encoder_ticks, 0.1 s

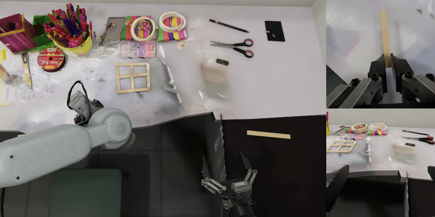R joints -101 77 33 126 11 -10 -5, 421 -199 153, 95 16 -27, 17 -99 0, 100. L joints -18 -64 82 -84 -143 -32 -77, 577 218 47, 38 44 -82, 75 -66 0, 8. Camera 322 -13 854, 31 -4 -95, -1 -100 4
900,2924,2425,3487,2178,1929,1992,100,1844,1317,2983,1095,419,1689,1172,8

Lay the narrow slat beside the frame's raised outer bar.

900,2924,2425,3487,2178,1929,1992,100,1837,1306,2993,1066,440,1713,1191,0
